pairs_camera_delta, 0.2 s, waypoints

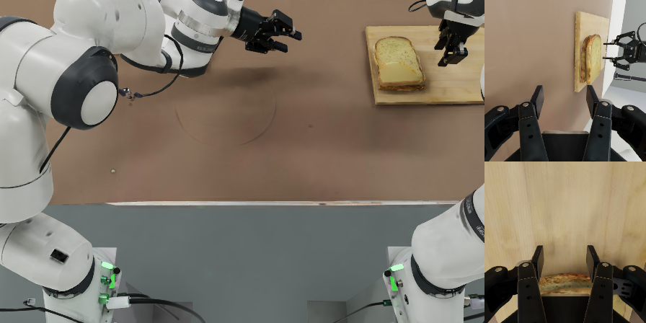R 510 -273 1224, -4 43 90, -2 90 -43, 50. L 121 -296 1185, 86 19 48, 51 -33 -79, 55. Camera 1063, -1 -40 -92

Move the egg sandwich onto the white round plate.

R: position x=-12 y=+15 z=+8 rotation rx=+1.6 ry=-0.8 rz=-1.3 grip=+1 | L: position x=+50 y=-4 z=+3 rotation rx=-1.5 ry=-0.2 rz=-1.8 grip=-1
